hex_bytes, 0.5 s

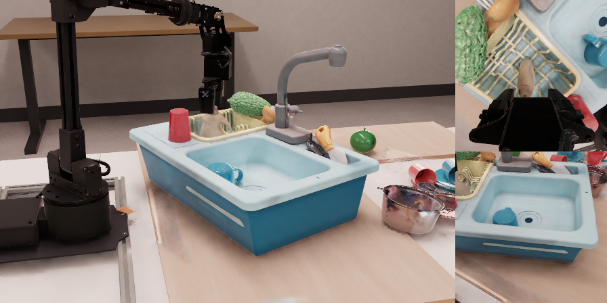R -33 280 1003, -2 100 -2, -20 -3 -98, 47. Camera 449, 0 35 94, 100 0 0

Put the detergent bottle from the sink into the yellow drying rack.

8027FE6D28097FB7F5000
